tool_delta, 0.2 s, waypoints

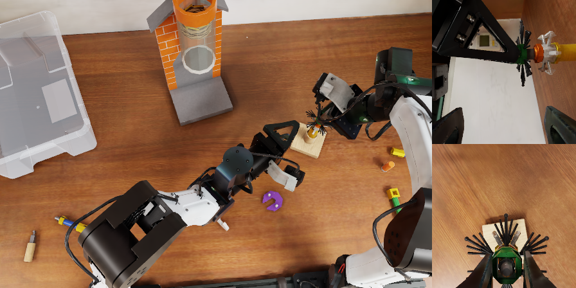R 250 738 359, -43 86 26, 52 0 85, 22. L 166 726 316, 76 8 65, -6 100 -5, 60. Camera 893, 0 93 37, 100 0 0

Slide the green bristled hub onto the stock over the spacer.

R499500502501500500498 L500500500500500500501
